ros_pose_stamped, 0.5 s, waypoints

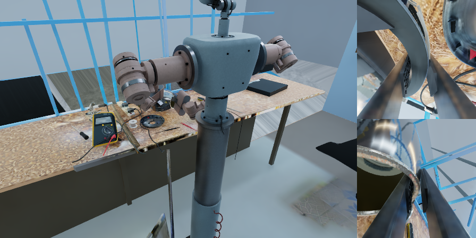R 580 -97 137, 99 -12 4, -7 -31 95, 9. L 600 49 55, 36 -13 -92, -36 89 -27, 19. Camera -668 584 742, 75 -43 -49, -50 -87 0
right_pose: {position: {x: 0.5798, y: -0.0973, z: 0.1374}, orientation: {x: 0.586, y: 0.372, z: 0.557, w: 0.456}}
right_gripper: {position: 0.0094}
left_pose: {position: {x: 0.6003, y: 0.0491, z: 0.0551}, orientation: {x: -0.207, y: 0.958, z: -0.102, w: 0.168}}
left_gripper: {position: 0.0194}

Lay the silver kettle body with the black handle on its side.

right_pose: {position: {x: 0.5813, y: -0.0980, z: 0.1305}, orientation: {x: 0.588, y: 0.358, z: 0.563, w: 0.456}}
right_gripper: {position: 0.0000}
left_pose: {position: {x: 0.6048, y: 0.0487, z: 0.0529}, orientation: {x: -0.193, y: 0.960, z: -0.096, w: 0.177}}
left_gripper: {position: 0.0000}
